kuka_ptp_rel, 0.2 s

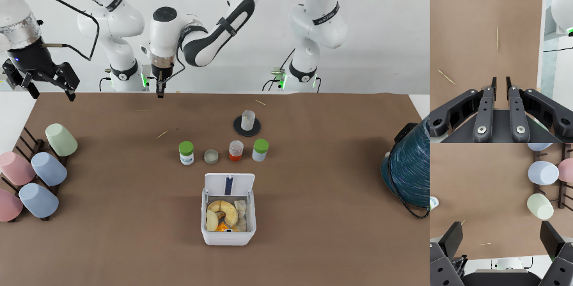R joints 3 -4 -4 -94 0 91 6, 541 -407 372, 1 0 -100, -9 -100 0, 88. L joints -51 21 -22 -107 2 135 21, 234 -212 94, -6 -17 -98, -100 1 5, 18. Camera 1058 -30 889, -59 3 -81, 1 100 2

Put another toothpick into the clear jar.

L: PTP_REL {A1 -5.40, A2 7.73, A3 2.64, A4 11.86, A5 2.74, A6 -8.12, A7 -4.55}
